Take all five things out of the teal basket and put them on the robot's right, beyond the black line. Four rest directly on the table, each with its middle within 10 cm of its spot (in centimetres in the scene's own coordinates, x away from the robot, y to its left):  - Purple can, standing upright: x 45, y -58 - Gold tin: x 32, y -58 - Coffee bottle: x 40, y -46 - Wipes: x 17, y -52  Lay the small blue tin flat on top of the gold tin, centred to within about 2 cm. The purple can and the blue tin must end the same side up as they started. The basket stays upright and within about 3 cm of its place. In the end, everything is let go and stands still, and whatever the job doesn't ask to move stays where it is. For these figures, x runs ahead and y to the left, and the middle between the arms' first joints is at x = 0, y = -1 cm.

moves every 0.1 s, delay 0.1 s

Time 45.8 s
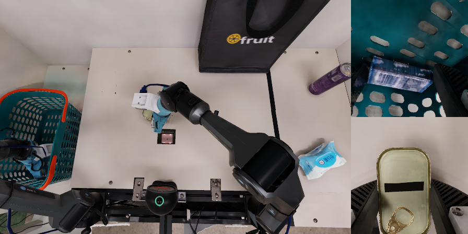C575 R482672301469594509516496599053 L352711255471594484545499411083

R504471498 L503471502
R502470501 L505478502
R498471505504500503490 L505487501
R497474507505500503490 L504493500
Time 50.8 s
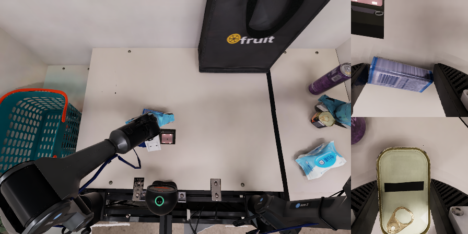C575 R649671301523595523573499431053 L481676298494594533401499485083

R501511496498500500526 L504503503501501499511
R501511496498500501522 L503503503501501499510
R499511495498500501505 L503503503
R499510495 L502502503
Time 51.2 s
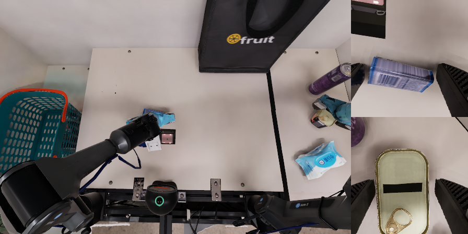C575 R650672301524594523572498431077 L482676298495594534401499486093

R499508496 L501502502
R500505497
R500502498
hold
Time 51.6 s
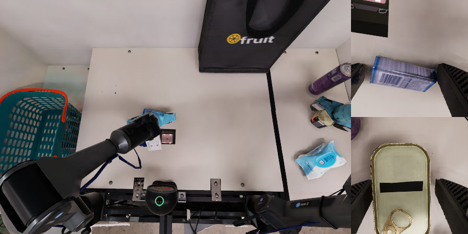C575 R650674300523595522572498431078 L483676299496594534401500487093

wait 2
R499494499 L500495499
R498489498 L500489497
R495474496 L500475495
R493460494 L501460493
R483455495498496501500 L494452493499493497500
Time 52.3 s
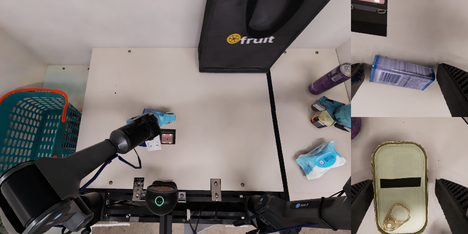C575 R649671299523595521572498431078 L482674298495594534401499487093

R474455498496492501500 L485452493498487495500
R453463503494484502500 L469460495496477493500
R434470507491477504500 L456467497494470492500
R419478510490471505495 L446473499493463490490
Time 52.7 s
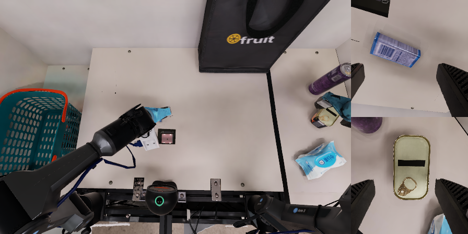C575 R640658298520596520578496438078 L477662297494595530404503472093

R410483511490468505495 L441476499493459489490
R406488511492466506500 L440480499495456489489
R404491510493466506500 L440482499496455489494
R402495507494465507500 L440484499497455489500
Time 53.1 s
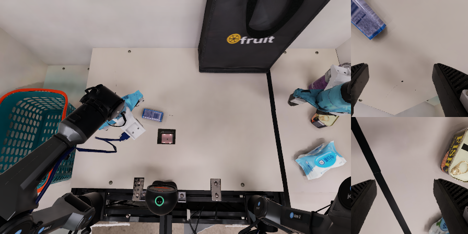C575 R613654303510598515595495469073 L457656298491598520427507432081

R401496505495465507500 L440485499499455489500
R401496503496464506500 L441486498500456489500
R402496501497464506500 L441486498501456490500
R403495500499464506500 L441486498503456490500
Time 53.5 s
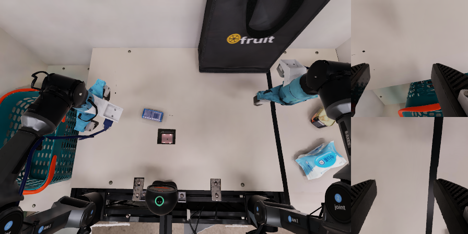C575 R582653306499599512600500508073 L436654299492599513471510405079

R403493500501464506500 L441487498504455490500
R403494498501464505500 L442488497505455490500
R403494496502464505500 L442489497505456490500
R403494493502465505500 L443492495505456489500
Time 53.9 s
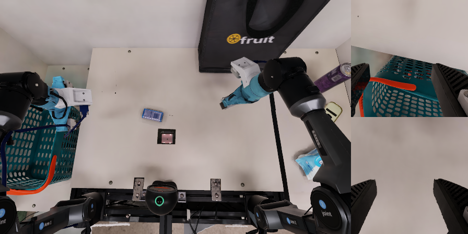C575 R551652307490599512589504546073 L415652299495599513522513403079

R403494491503465505500 L443495494505456489500
R403495489503465504500 L445499493505456487500
R404496486504465504500 L447502493505457487500
R408500484504467503500 L450509492504457485500
